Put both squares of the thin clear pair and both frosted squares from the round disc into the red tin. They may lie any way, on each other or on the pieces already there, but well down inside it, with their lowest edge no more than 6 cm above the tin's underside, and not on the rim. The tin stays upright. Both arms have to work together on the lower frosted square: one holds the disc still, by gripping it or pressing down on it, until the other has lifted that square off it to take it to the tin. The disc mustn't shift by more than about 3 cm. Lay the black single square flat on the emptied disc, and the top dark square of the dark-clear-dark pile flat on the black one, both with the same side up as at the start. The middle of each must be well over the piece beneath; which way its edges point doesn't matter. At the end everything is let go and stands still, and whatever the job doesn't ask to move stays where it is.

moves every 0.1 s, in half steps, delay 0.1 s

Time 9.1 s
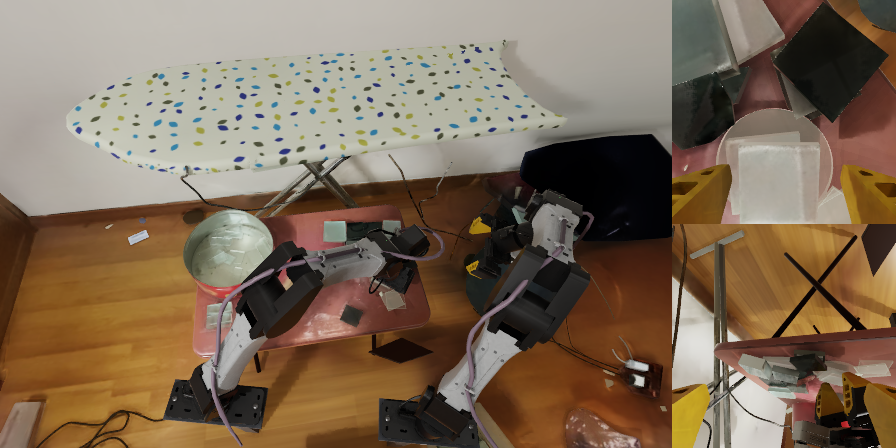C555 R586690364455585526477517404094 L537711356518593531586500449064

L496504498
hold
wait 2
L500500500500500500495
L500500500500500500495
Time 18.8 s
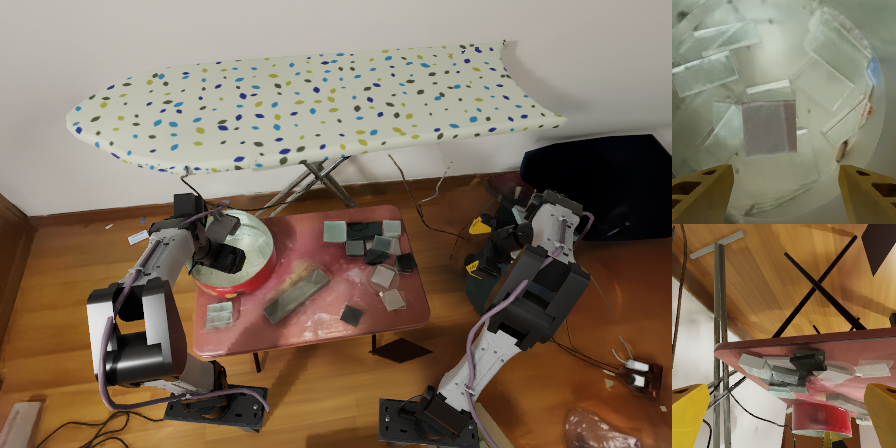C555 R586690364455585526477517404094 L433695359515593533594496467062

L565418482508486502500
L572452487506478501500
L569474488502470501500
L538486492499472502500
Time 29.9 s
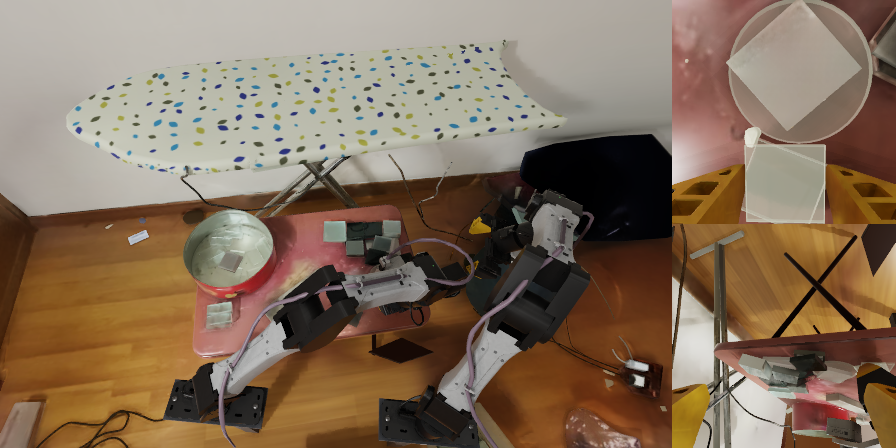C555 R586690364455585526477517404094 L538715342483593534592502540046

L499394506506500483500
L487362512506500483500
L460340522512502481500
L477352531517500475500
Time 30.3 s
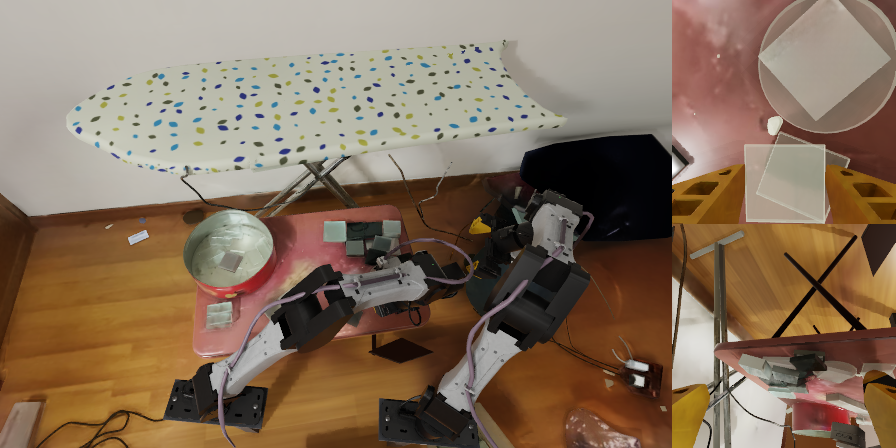C555 R586690364455585526477517404094 L535711339480593529592508538046

L452350541518500478500
L436374546516498481500
L420390547515498483500
L419396544517498484500
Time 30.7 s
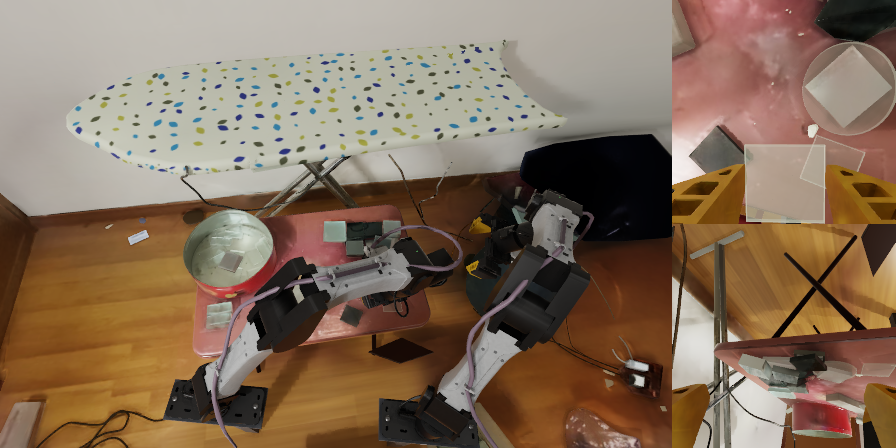C555 R586690364455585526477517404094 L525700340481594529593507537046

L450406537518498482500
L450412537518500482500
L442418538518500482500
L421416540517498484500
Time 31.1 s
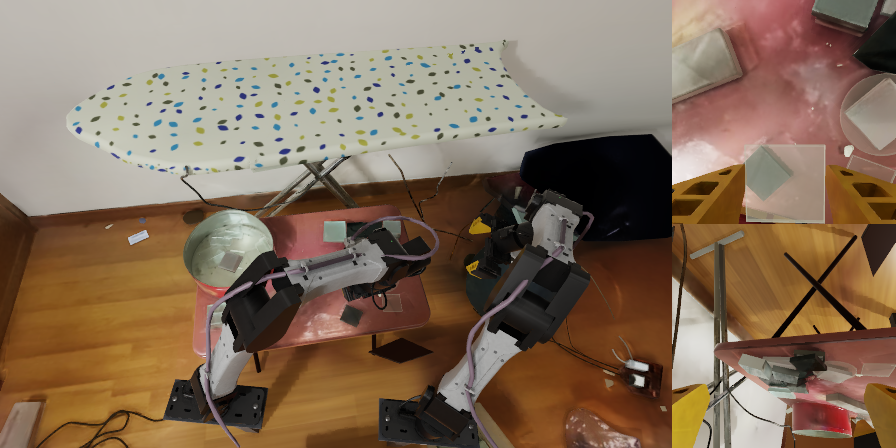C555 R586690364455585526477517404094 L514697342481594529593507537046

L446414540520498483500
L445416537520500483500
L439422536519500485500
L420422538520500488500
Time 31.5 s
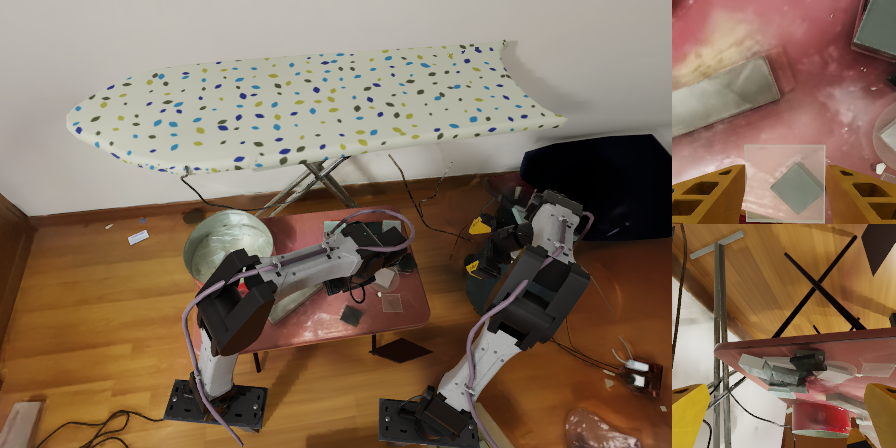C555 R586690364455585526477517404094 L503694344482594528593507536046

L443422536521500486500
L444424534521500486500
L436428537521500486500
L417428539520500488500
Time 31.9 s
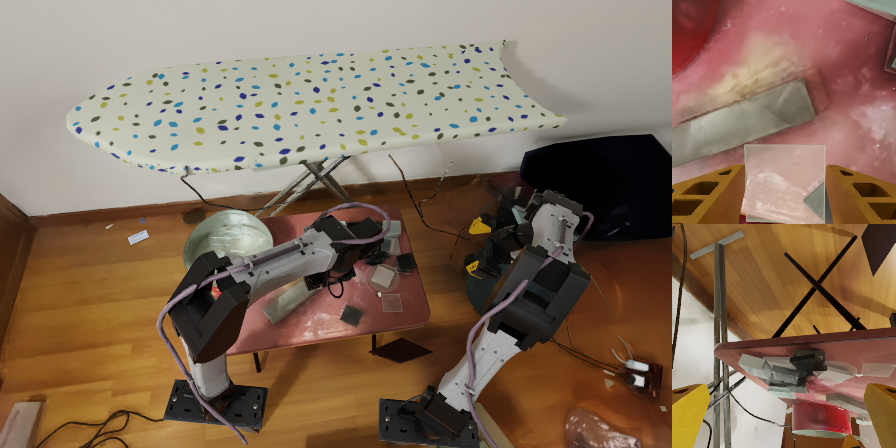C555 R586690364455585526477517404094 L492692346482594528593507536046

L440428534522500489500
L442430533522502489500
L435436534522502489500
L414436537522500491500
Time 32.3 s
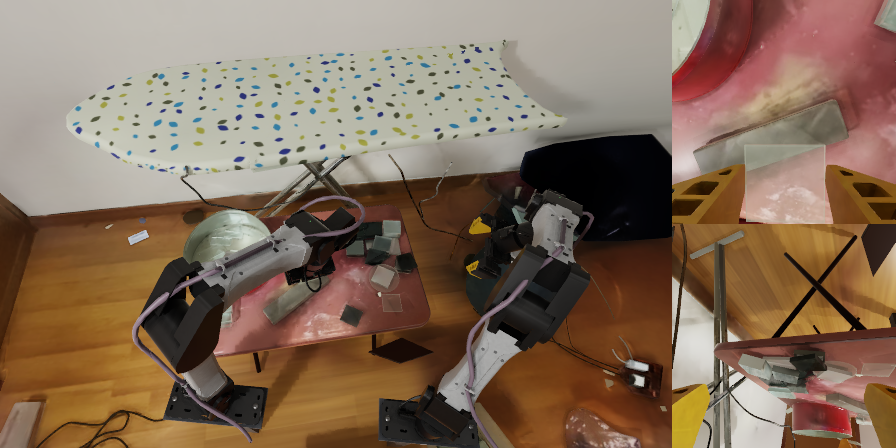C555 R586690364455585526477517404094 L481690348483594528593507536046

L438434533522500491500
L438436533522502491500
L433440535522502493500
L414440537522502493500
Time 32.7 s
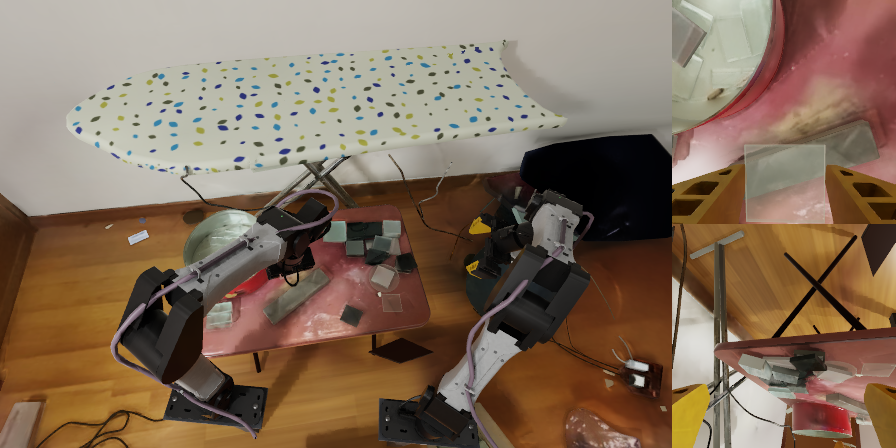C555 R586690364455585526477517404094 L470689351483595528593506536046

L437438531523502494500
L437440531522504496500
L431444534522504496500
L413446539524502497500
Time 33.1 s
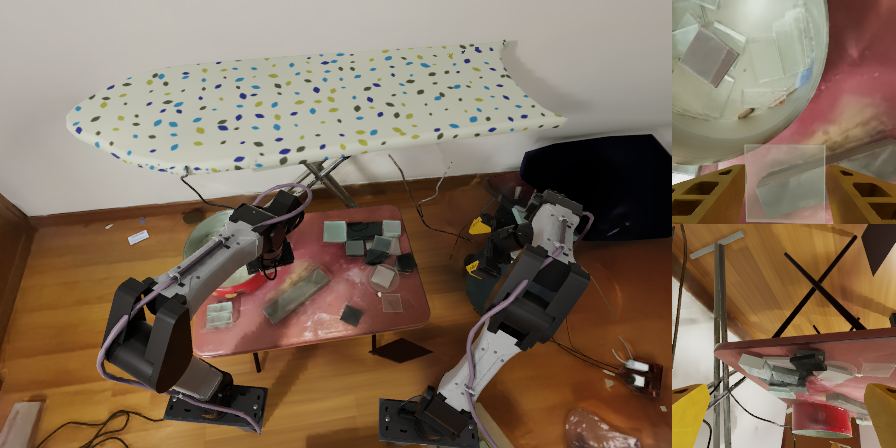C555 R586690364455585526477517404094 L459688353484595527593505535046

L434444532523502498500
L439454532523504498500
L433466538523504498500
L416474540522502500500
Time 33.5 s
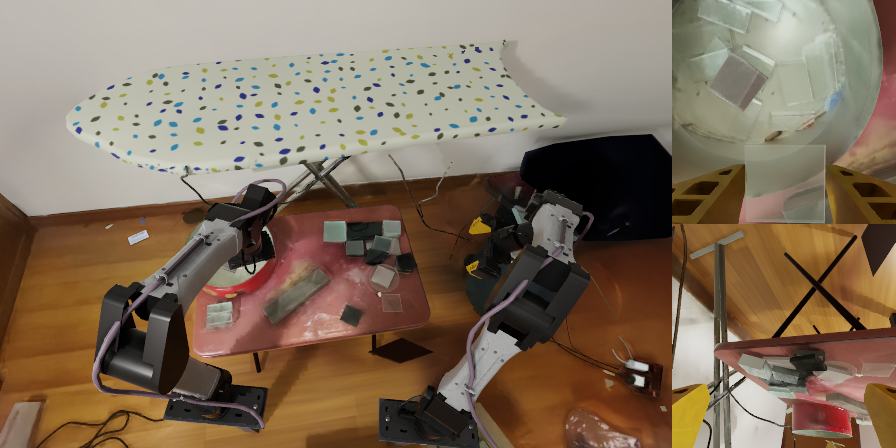C555 R586690364455585526477517404094 L448689357485595528594504535046

L440464530521502502500
L452480532520504501500
L458500539520502501500
L448516541517500502500
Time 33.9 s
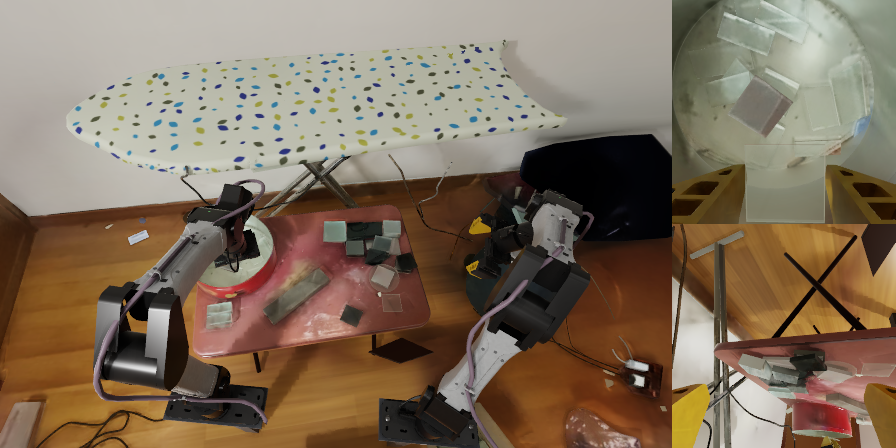C555 R586690364455585526477517404094 L440693360487594531594502534046

L458506530514498503500
L469500529516498504500
L476492533519498503500
L476496533517496502500
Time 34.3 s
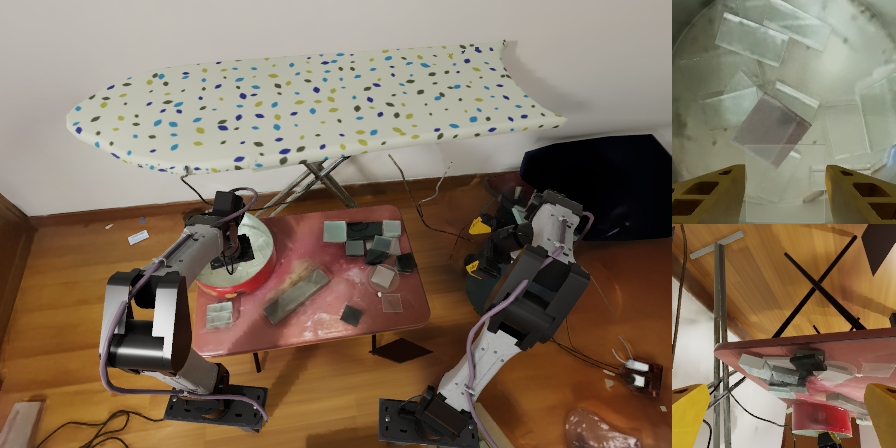C555 R586690364455585526477517404094 L436702363487594531594503533046

L476492528517496502500
L478484529517496502500
L479472528519496503500
L480470530519494503500
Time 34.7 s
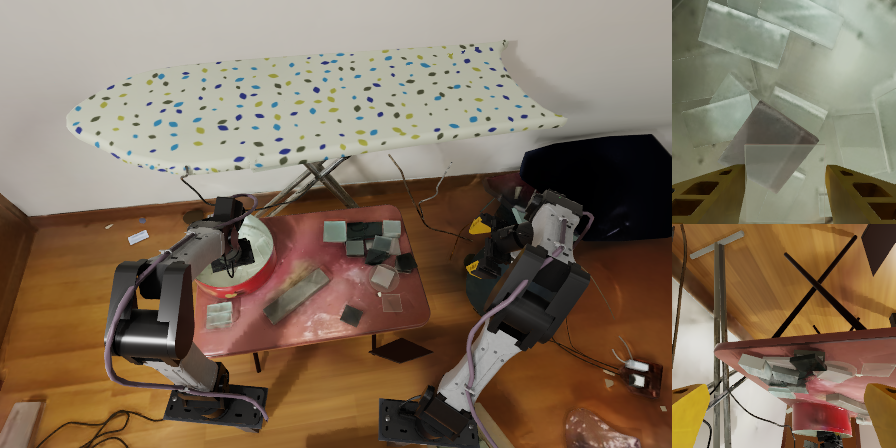C555 R586690364455585526477517404094 L435708364487595530595502532046

L480470530519494503500
L480472530519494503500
L480472530519494503500
L480478526516494504500
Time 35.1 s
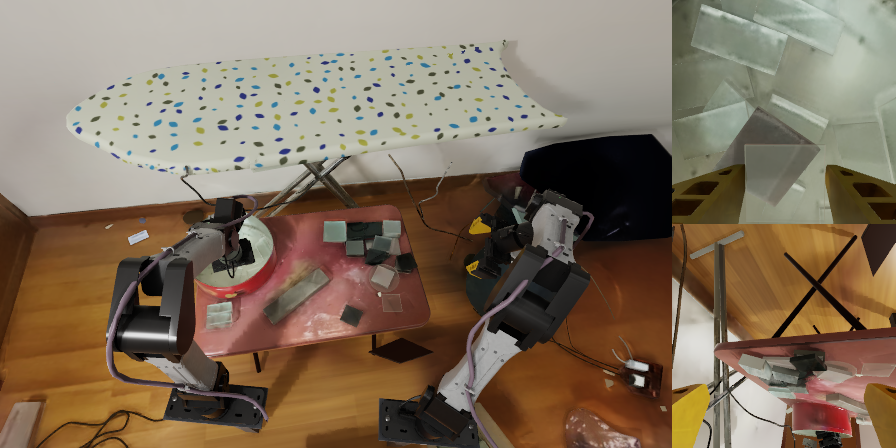C555 R586690364455585526477517404094 L434709365487594532595502532046

L480478521514494503500
L478476516512494504500
L479476514510492503500
L479476514510492503500
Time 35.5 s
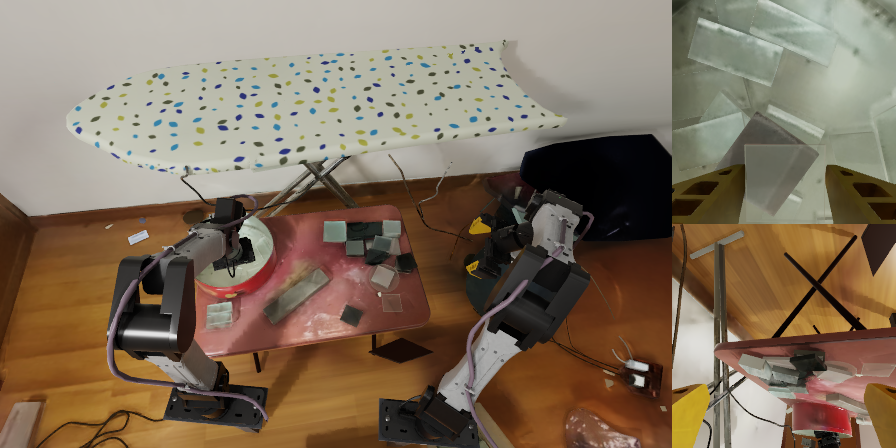C555 R586690364455585526477517404094 L434709367487593534595501532046

L479476514510492503500
L479476514510492503500
L482476513511494501500
L489476512511496501500
L495478511510498503500
L499478511508498502500
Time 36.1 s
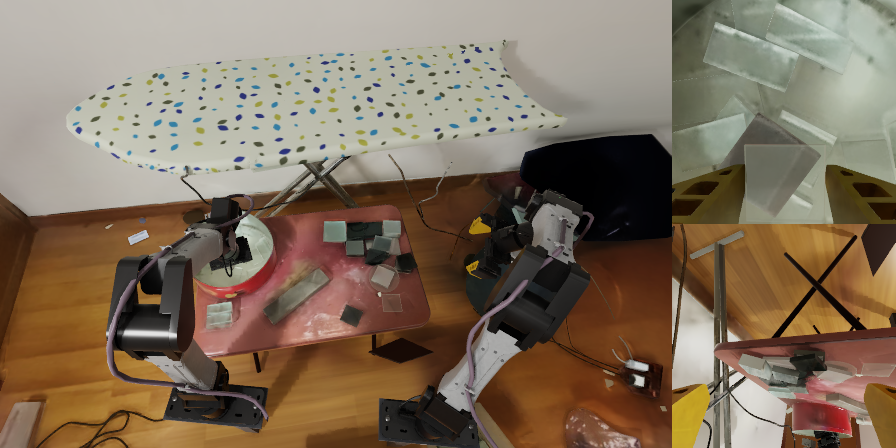C555 R586690364455585526477517404094 L432709367487593534594501534046

L498480508508498502500
L498482508508500502500
L499486506
L499494502
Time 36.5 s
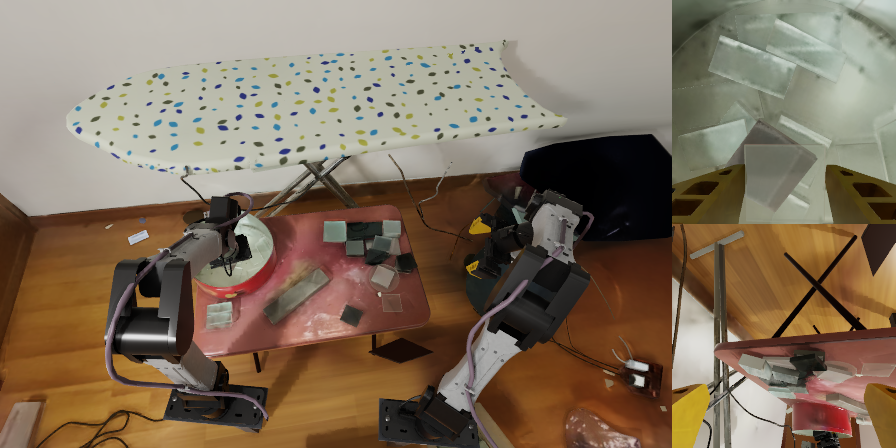C555 R586690364455585526477517404094 L432707368487592537594500534046

hold
hold
hold
hold
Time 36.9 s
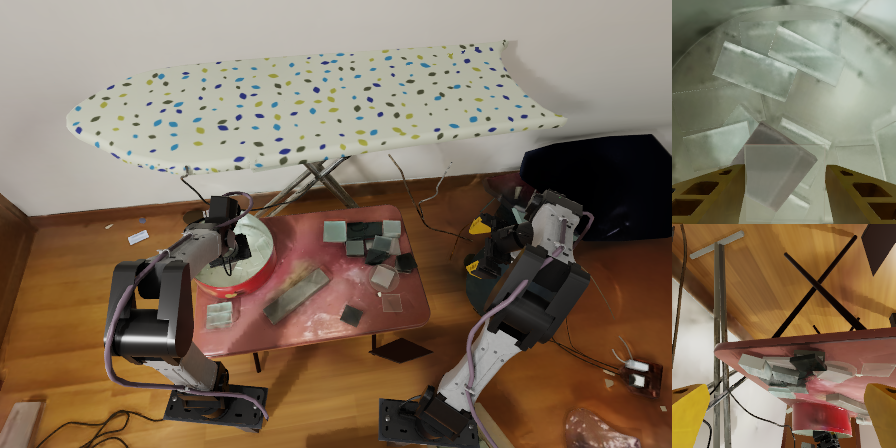C555 R586690364455585526477517404094 L432707368486592538594501534046

L503502499498500499520
L502500501498500499520
L502500501498500499511
hold
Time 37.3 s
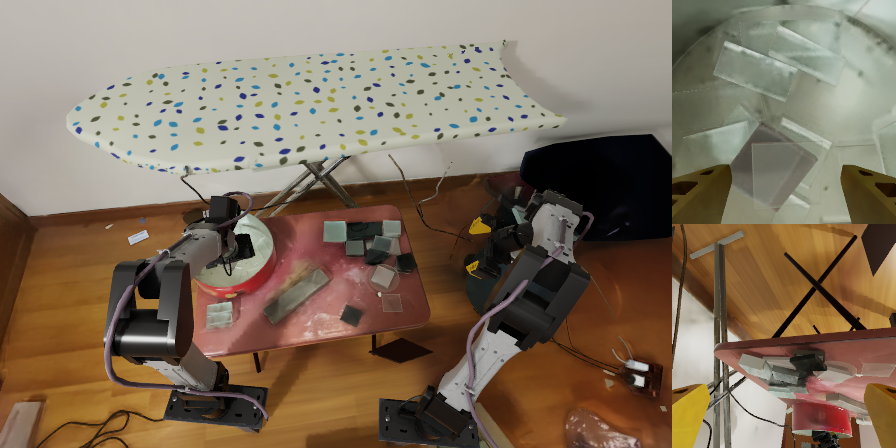C555 R586690364455585526477517404094 L432707368486592538594501534065

hold
hold
L503476495
L505450489
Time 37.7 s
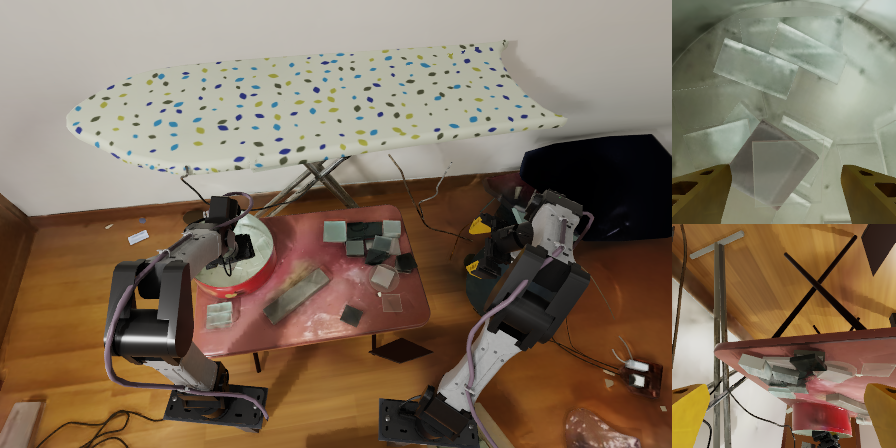C555 R586690364455585526477517404094 L432707367486592536594501534065

L515410488506500501500
L525374495513500500500
L553372489516502499500
L572384483514502498500
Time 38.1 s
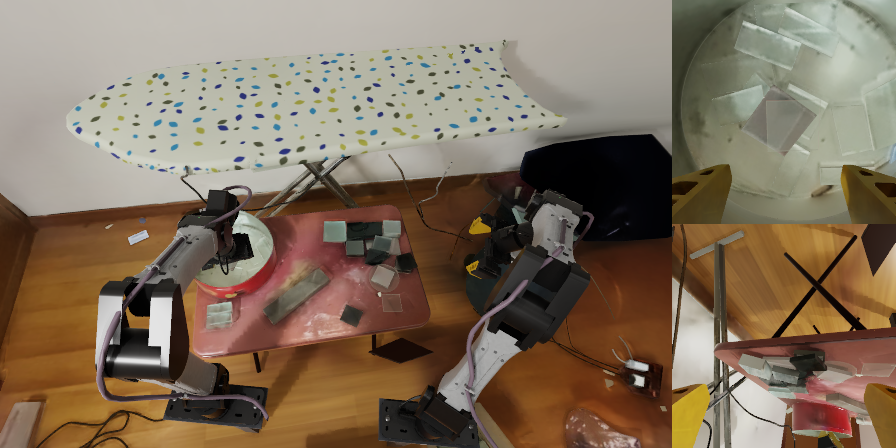C555 R586690364455585526477517404094 L434695361486593533594503534065

L583422482510502498500
L582448488510502498500
L578468488508500497500
L579478486508500497500
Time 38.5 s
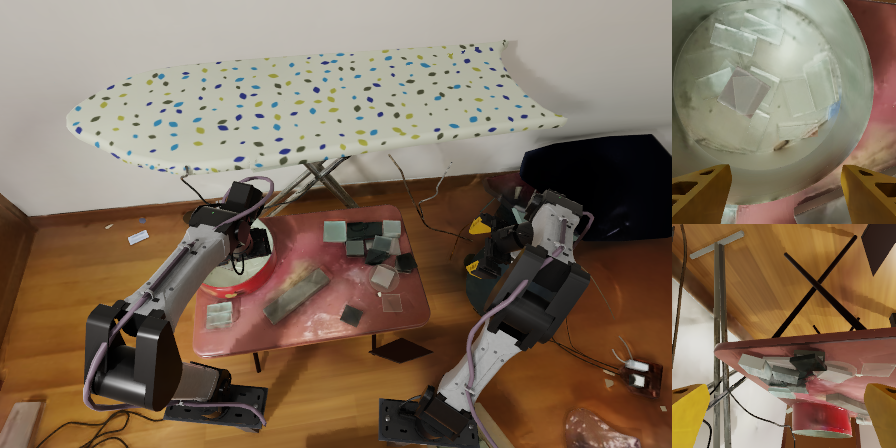C555 R586690364455585526477517404094 L448684357488593535596502529065

L580480489510500498500
L582484488508502497500
L581490490508502497500
L583496491506500496500
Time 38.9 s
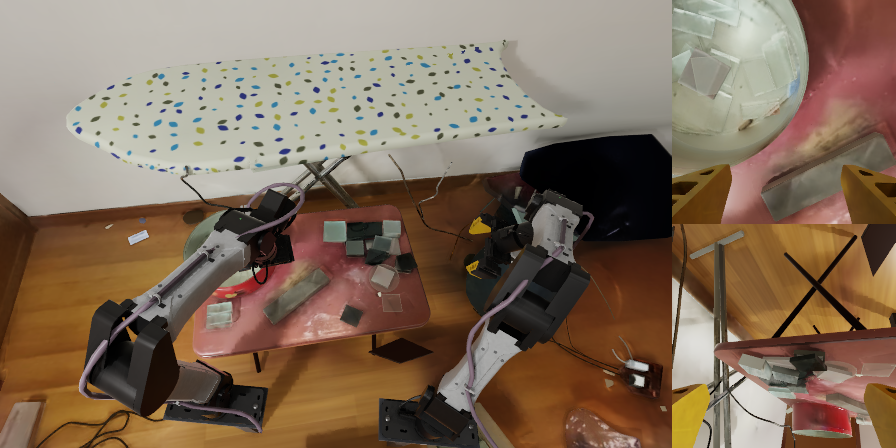C555 R586690364455585526477517404094 L462683353491592538597500524065

L583504491503500499500
L585508492503500499500
L585510492504502500500
L585512492505502498500
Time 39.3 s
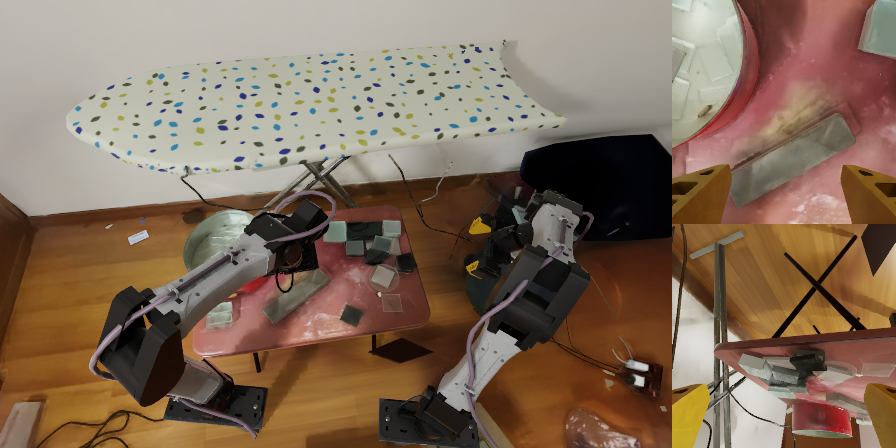C555 R586690364455585526477517404094 L476684350493592539598499520065

L586512495505502498500
L589514498505502498500
L591514497505502498500
L589516496505504498500
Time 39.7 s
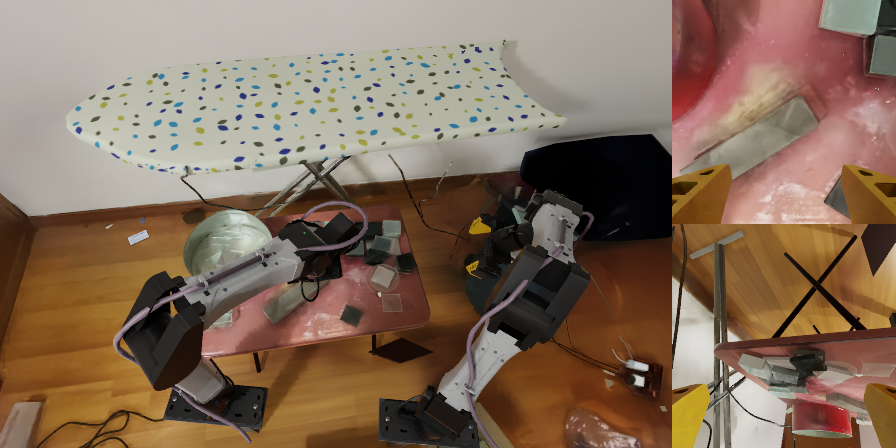C555 R586690364455585526477517404094 L490687347494592540599499516065

L590516495506504496500
L590516495506504496500
L590518495504504497500
L592520495504504497500
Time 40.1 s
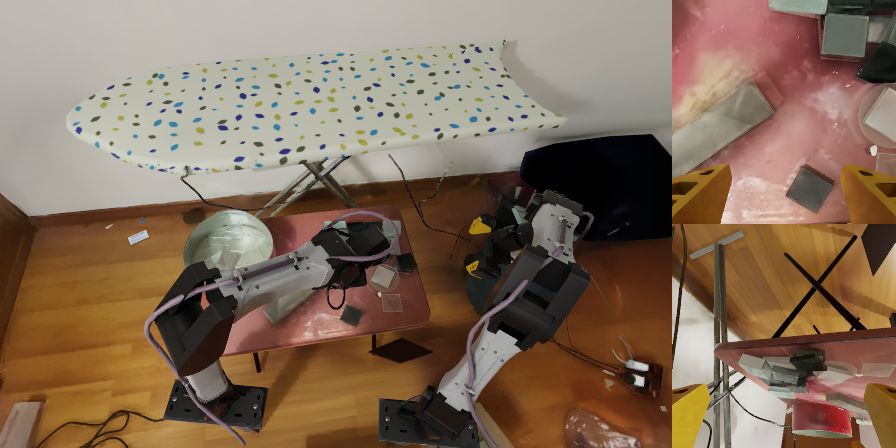C555 R586690364455585526477517404094 L504690345497591541599498512065

L593520494504506497500
L592522491505506498500
L592524491505506498500
L590526492505506498500
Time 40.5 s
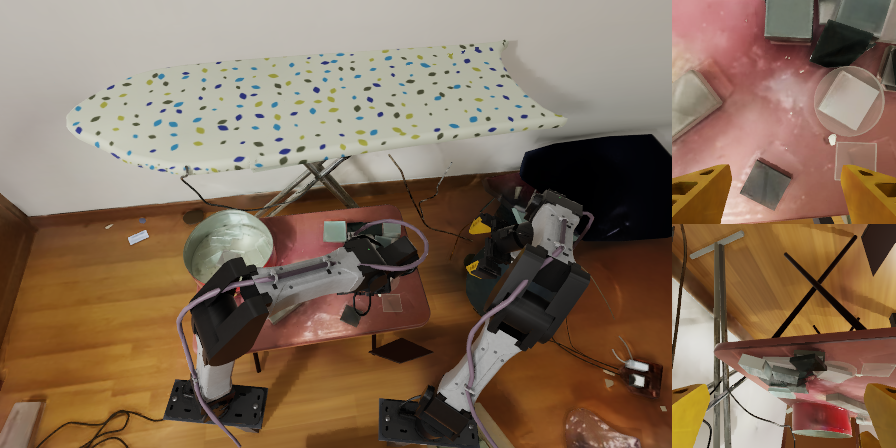C555 R586690364455585526477517404094 L518693343500591541600497508065

L585532492504506497500
L578534493504504497500
L566534493503504499500
L556532495
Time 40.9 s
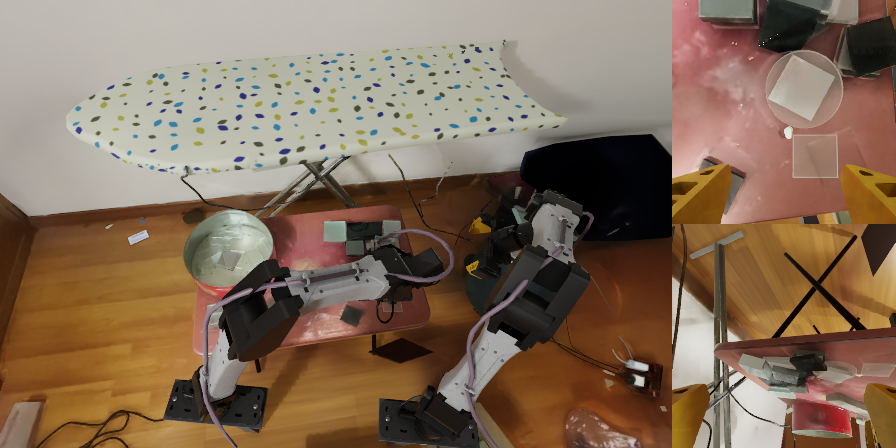C555 R586690364455585526477517404094 L531698341502591542600496504065

L542522497
L532524499
L526524498
L523528498
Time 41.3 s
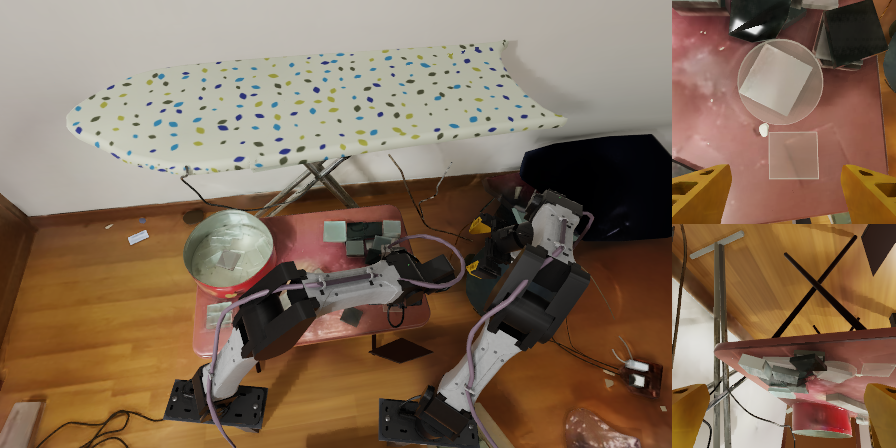C555 R586690364455585526477517404094 L536701340503591542600495503065

L523528498
L522526500504502500500
L522524500
L519524498
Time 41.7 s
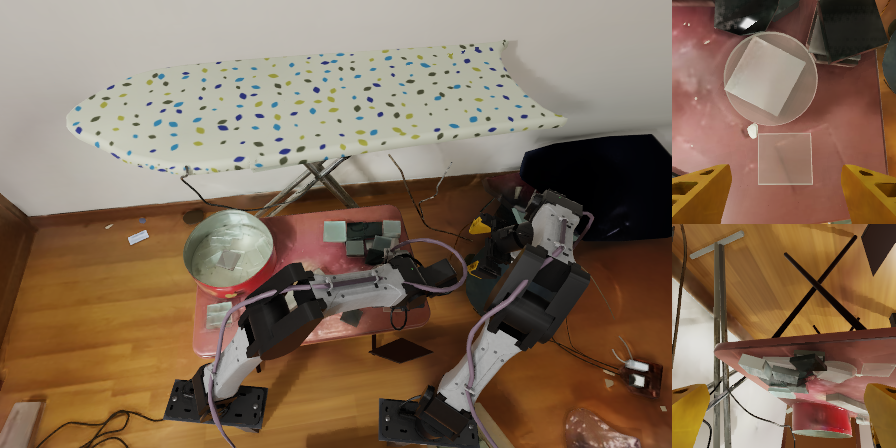C555 R586690364455585526477517404094 L538703340504591542600494503065

L515526497
L513522497
L512516499
L512512499
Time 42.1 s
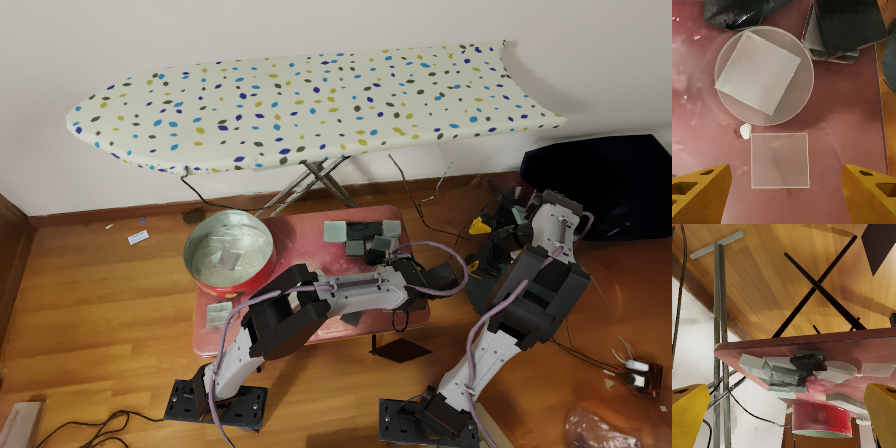C555 R586690364455585526477517404094 L539705340503591542600495503065

L512512499
L512512499
L507510499
L504504500
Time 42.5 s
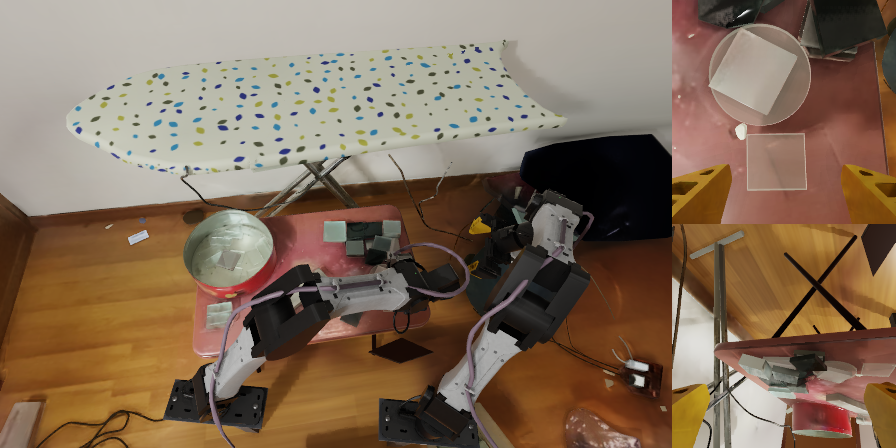C555 R586690364455585526477517404094 L540707340503590543600495503065

L504500502
L504498502
hold
hold
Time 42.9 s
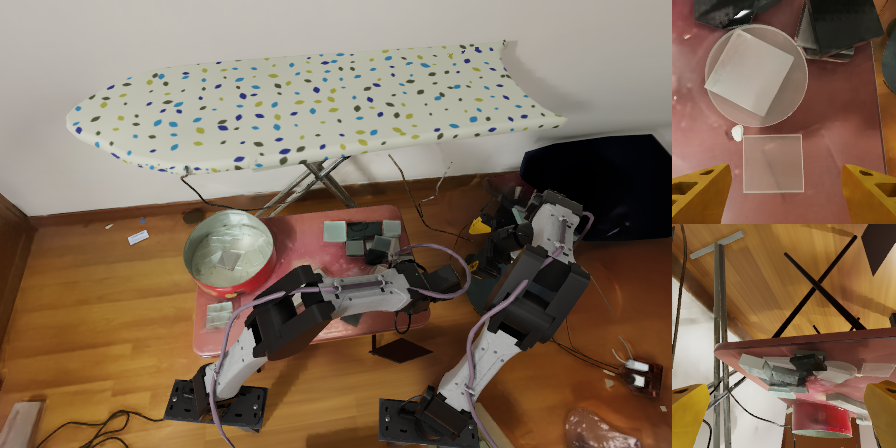C555 R586690364455585526477517404094 L540707340503590544600495503065

hold
L496516495498498504500
L493528492496496507500
L493526492496498507500
L492526494496498507500
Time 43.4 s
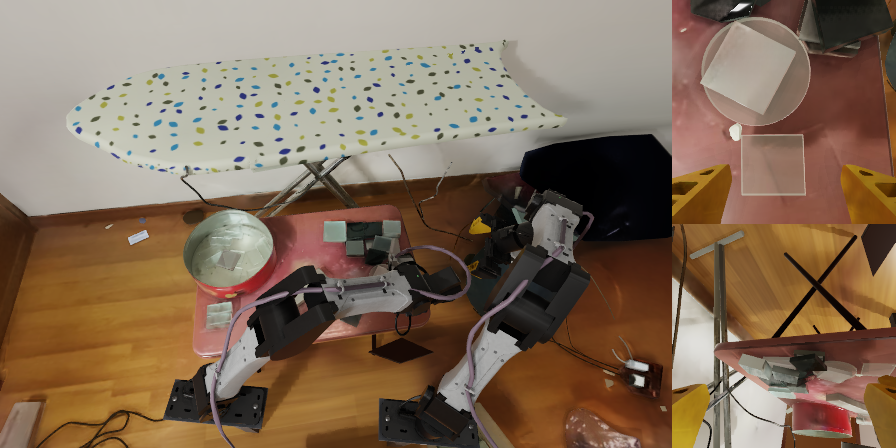C555 R586690364455585526477517404094 L540709340501590543600497503065

L491520495496498507500
L490520497496498507500
L488520496496500507500
L491518495497500505500
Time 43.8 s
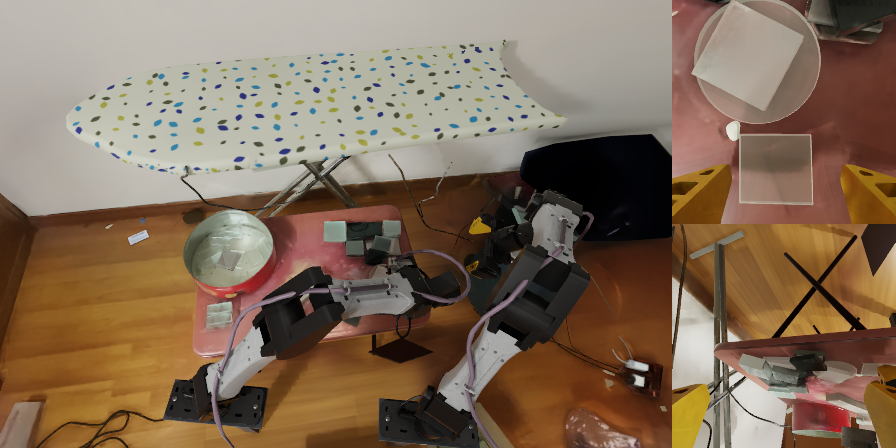C555 R586690364455585526477517404094 L540713339499591542600500504065

L491516495497500505500
L489520495496500507500
L488520496496500507500
L491514495
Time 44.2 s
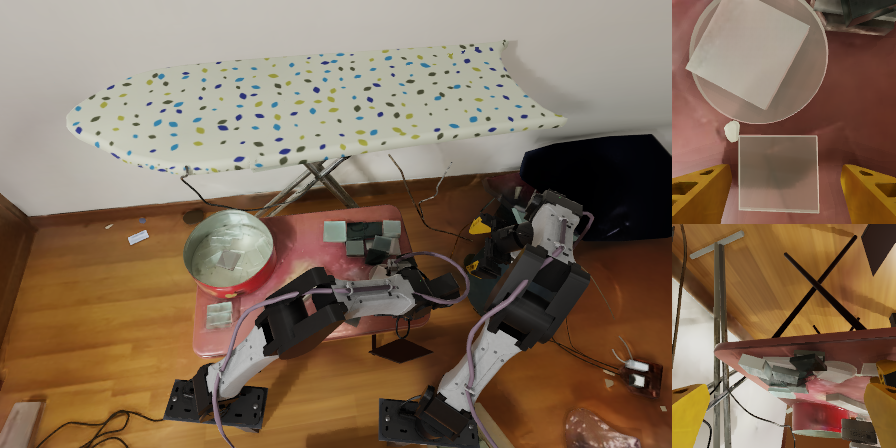C555 R586690364455585526477517404094 L539715339497591541600501504065

L491510495
L491510495
L491510495
L491510495
L491510495
L493510496
L495508497
L495508497
L495508497
L495508497
